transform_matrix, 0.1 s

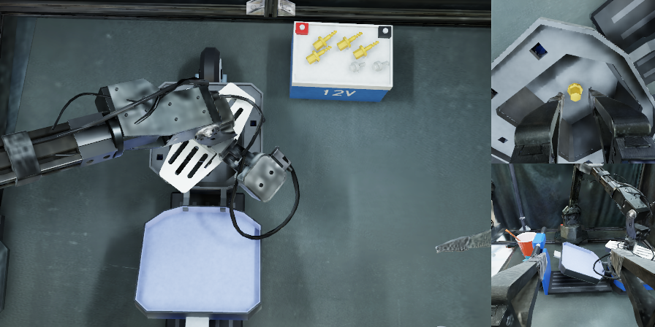R -1 -170 308, 1 100 4, 100 -1 1, 69. L 185 81 57, 0 1 -100, -81 58 1, 26. Camera 9 18 883, 19 1 -98, 2 -100 -1
right matrix: -0.011 1.000 0.008 -0.001 -0.039 -0.009 0.999 -0.170 0.999 0.011 0.039 0.308; gripper: 0.069
left matrix: -0.581 -0.814 0.002 0.185 -0.814 0.581 0.011 0.081 -0.010 0.005 -1.000 0.057; gripper: 0.026

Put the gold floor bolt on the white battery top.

right matrix: -0.011 1.000 0.009 -0.001 -0.040 -0.009 0.999 -0.170 0.999 0.011 0.040 0.308
left matrix: -0.679 -0.735 0.005 0.186 -0.734 0.679 0.010 0.079 -0.011 0.003 -1.000 0.057
